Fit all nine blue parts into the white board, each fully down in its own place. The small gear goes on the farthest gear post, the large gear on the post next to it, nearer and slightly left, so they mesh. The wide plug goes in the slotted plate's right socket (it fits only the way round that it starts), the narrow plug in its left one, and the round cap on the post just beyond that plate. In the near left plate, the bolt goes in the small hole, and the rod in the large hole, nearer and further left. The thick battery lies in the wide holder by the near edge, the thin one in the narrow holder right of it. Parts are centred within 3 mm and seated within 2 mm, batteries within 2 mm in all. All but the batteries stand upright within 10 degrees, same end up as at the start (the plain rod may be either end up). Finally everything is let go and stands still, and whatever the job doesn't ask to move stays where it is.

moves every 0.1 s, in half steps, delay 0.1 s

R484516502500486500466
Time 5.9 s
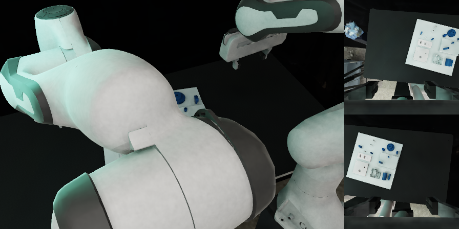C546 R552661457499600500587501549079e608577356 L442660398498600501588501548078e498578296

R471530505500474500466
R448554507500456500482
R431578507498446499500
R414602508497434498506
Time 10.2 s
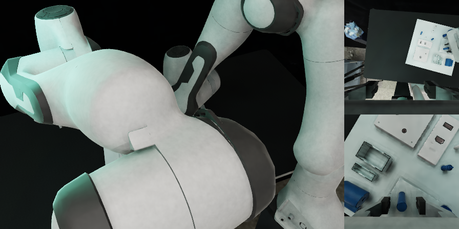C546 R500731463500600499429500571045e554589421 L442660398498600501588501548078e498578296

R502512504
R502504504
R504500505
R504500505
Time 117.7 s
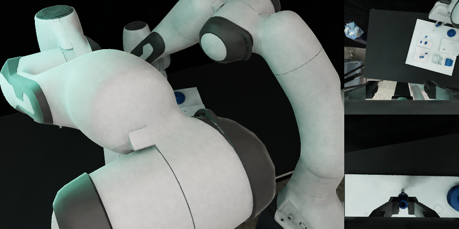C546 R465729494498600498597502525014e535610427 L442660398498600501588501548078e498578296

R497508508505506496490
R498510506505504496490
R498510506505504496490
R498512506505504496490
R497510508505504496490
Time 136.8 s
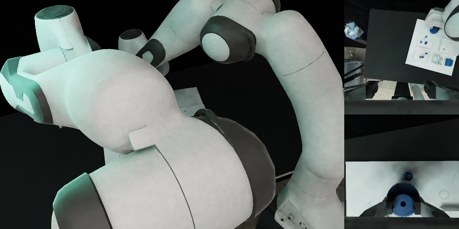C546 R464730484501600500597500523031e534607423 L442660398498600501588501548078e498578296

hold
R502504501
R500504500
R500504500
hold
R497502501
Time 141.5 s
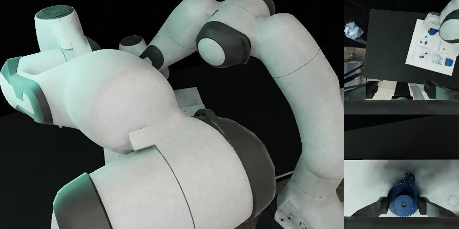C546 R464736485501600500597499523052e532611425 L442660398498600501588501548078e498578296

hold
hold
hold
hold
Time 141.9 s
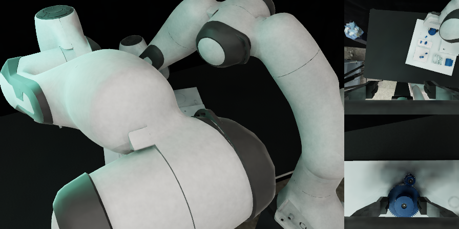C546 R464736485500600500597500523048e533610425 L442660398498600501588501548078e498578296

R503484495
R507468493
R507444493500486500500
R510422492500472500500
R546418463498454499529
R586426434498444496529
R625446407499434494516
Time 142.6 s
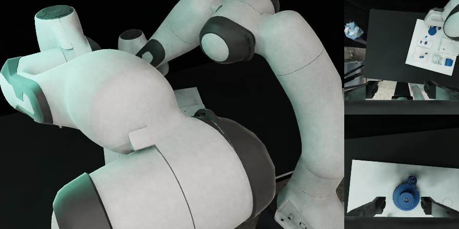C546 R464728484498600500592501539078e537605423 L442660398498600501588501548078e498578296

R647462393501426496500
R655472387501420498500
R658478383501416498500
R657478385503412499500
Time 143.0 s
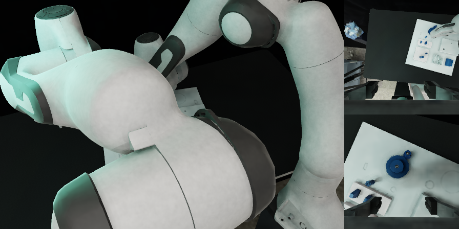C546 R482726471499600499572501570076e546594420 L442660398498600501588501548078e498578296

R654476385503410499500
R651476386503410499500
R650476388503410499500
R635482400504414501500
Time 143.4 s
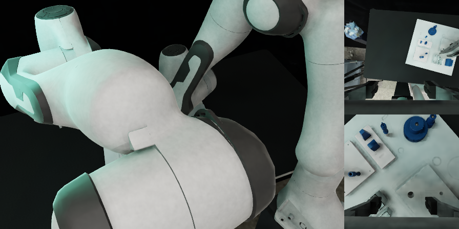C546 R502726456500600498534502594076e556585416 L442660398498600501588501548078e498578296

R621488410504416501500
R593498432504422501500
R569506449503426499500
R544508469503436499500
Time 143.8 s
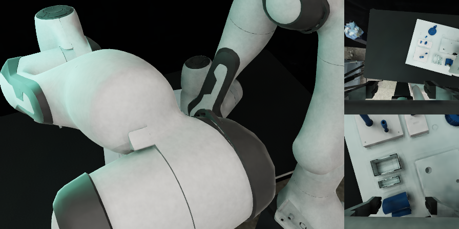C546 R515728445500600499495501600076e562581414 L442660398498600501588501548078e498578296

R528506480502442501500
R518502488502460501500
R514502490502476501500
R512504489500486500500
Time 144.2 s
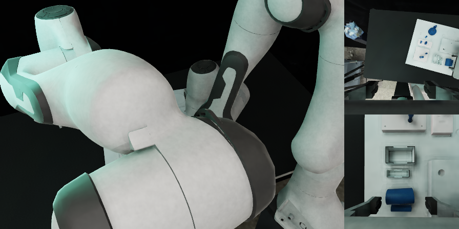C546 R517728444499600500475500597076e563581414 L442660398498600501588501548078e498578296

R512504489501490498500
R512506489501492498500
R514506490501494498500
R514506490
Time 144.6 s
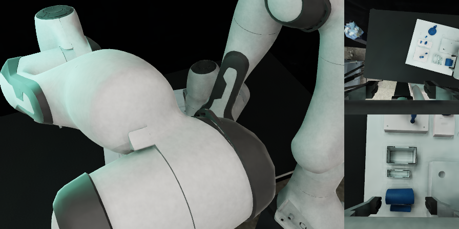C546 R517728444499600500473500596076e563581414 L442660398498600501588501548078e498578296

R514506490
R514506490
R511506490
R507504493
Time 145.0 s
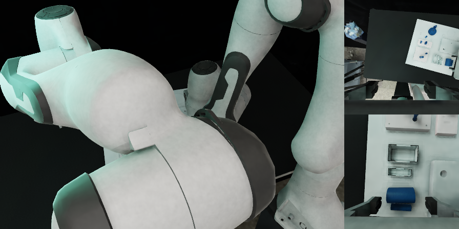C546 R519729444500600500471500596076e563581414 L442660398498600501588501548078e498578296

R501502496
hold
hold
hold
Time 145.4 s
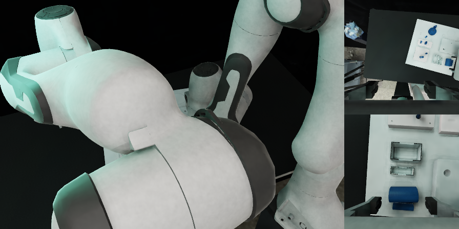C546 R519729443500600500470500596076e563581414 L442660398498600501588501548078e498578296

hold
hold
R495506504
R492512505
R492518505
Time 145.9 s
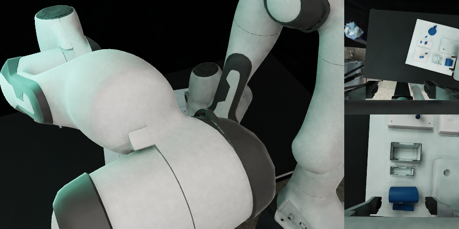C546 R519729443500600500471500596076e563581414 L442660398498600501588501548078e498578296

R493522503
R494522501
R496520502
R496514502
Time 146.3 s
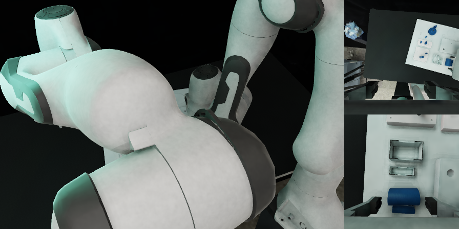C546 R519732442500600500471500596076e561582415 L442660398498600501588501548078e498578296

R495510504
R495506504
R495504504
R495504504
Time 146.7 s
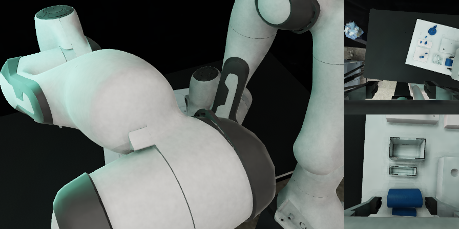C546 R519733442500600500471500596076e560583416 L442660398498600501588501548078e498578296

R495506504
R496506502
R497506501
R497506501
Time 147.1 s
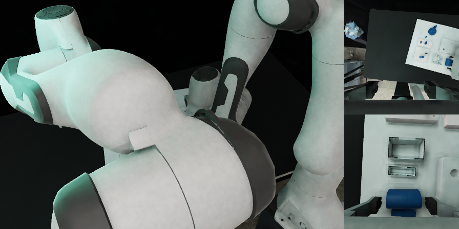C546 R519733443500600500471500596076e559583416 L442660398498600501588501548078e498578296

R497504501
hold
hold
hold
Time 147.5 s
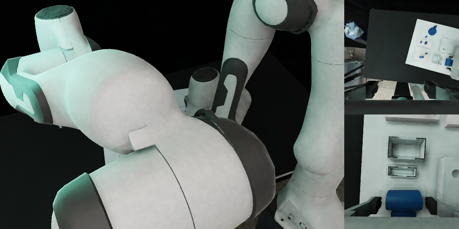C546 R519734443500600500471500596076e559584417 L442660398498600501588501548078e498578296

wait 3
R500500500500500500460
R500500500500500500460
R500500500500500500460
R500500500500500500460
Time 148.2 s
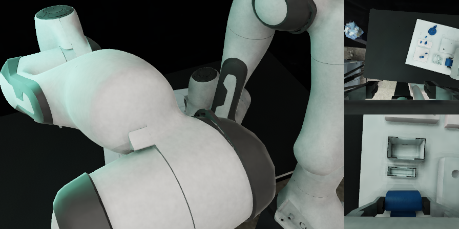C546 R519734443500600500471500596057e559584417 L442660398498600501588501548078e498578296

R500500500500500500460
R500500500500500500460
R504488498
R505474496
R505454496
R505434496
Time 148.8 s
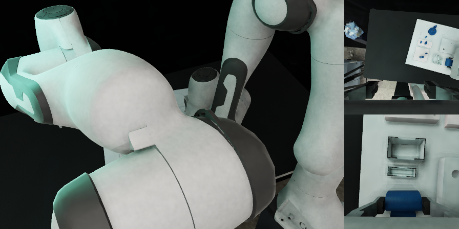C546 R518734443500600500471500596057e559584417 L442660398498600501588501548078e498578296

R483422493
R464416489
R435430482499502497490
R411450475
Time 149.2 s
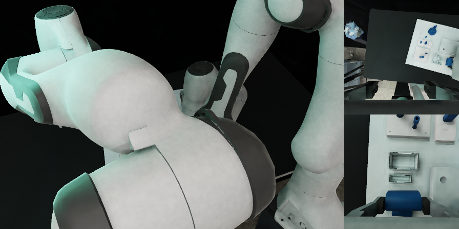C546 R512725442498600500472499596057e563581413 L442660398498600501588501548078e498578296

R408476476499504497490
R414498475498506496490
R439516479498508496490
R463530488496508495490
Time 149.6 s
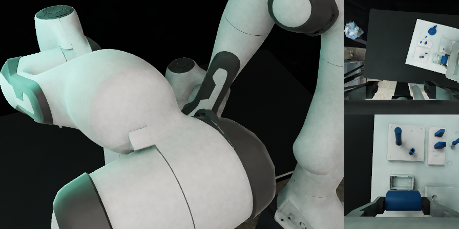C546 R498722438498600501474498597057e560581410 L442660398498600501588501548078e498578296

R484530499496506495490
R497524505498504496490
R502514508
R501504506
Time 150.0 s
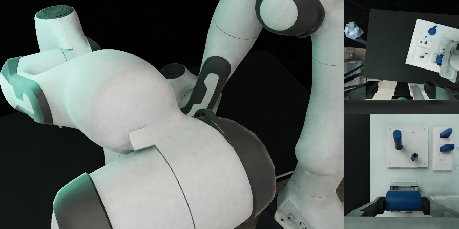C546 R496727437499600500477500597057e556583412 L442660398498600501588501548078e498578296

hold
R499496502
R499498502
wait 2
R500500500
hold
R500502500
hold
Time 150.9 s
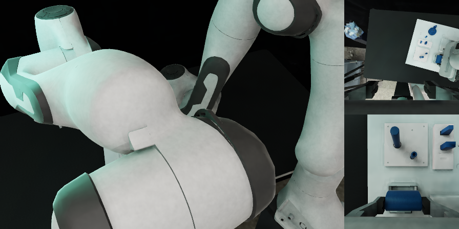C546 R496727437500600500477500597057e556584413 L442660398498600501588501548078e498578296

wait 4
R497502501500502500490
hold
R497502501
R500502500
R500502500
R500502500
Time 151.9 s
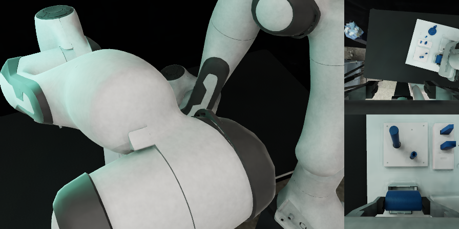C546 R496728437500600500478500597057e555584413 L442660398498600501588501548078e498578296

R500502500
R500502500
R500502500
R500504500
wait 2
R500502500
R500502500
R500502500
R500504500
hold
R500504500
R500504500
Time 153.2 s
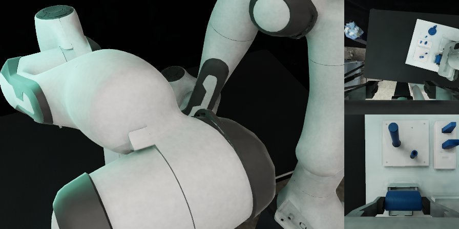C546 R496729437500600500478500597057e554585414 L442660398498600501588501548078e498578296

R500506500
R500506500
R500506500
R498506499
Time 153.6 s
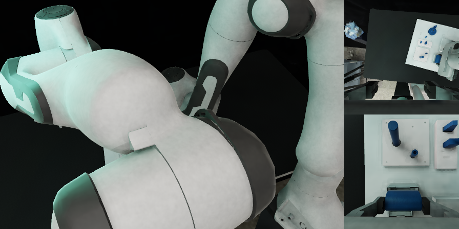C546 R496730437500600500478500597057e554585414 L442660398498600501588501548078e498578296

R498506499
R498506499
R500506500
R500506500
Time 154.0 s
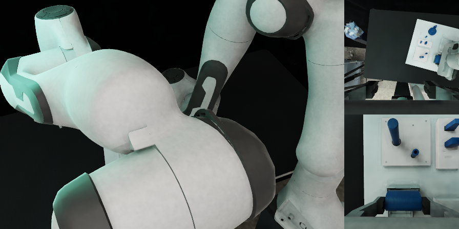C546 R496731437500600500477500597057e553586414 L442660398498600501588501548078e498578296

R500506500
R500506500
R500506500
R499506502
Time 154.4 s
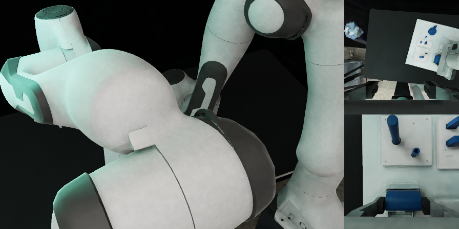C546 R496732437500600500477500597057e552586415 L442660398498600501588501548078e498578296

R499506502
R499506502
R500504500
hold
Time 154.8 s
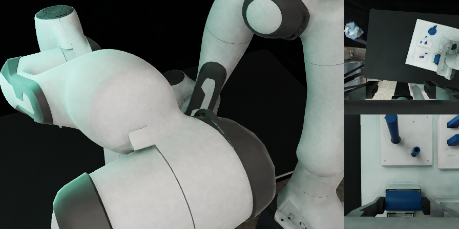C546 R496733437500600500477500597057e552587415 L442660398498600501588501548078e498578296

R498502499
R498502499
hold
R500502500
R500502500
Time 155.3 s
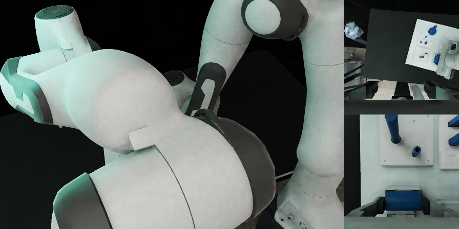C546 R496733437500600500478500597057e551587415 L442660398498600501588501548078e498578296

R500504500
hold
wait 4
R500500500500500500519
R500500500500500500519
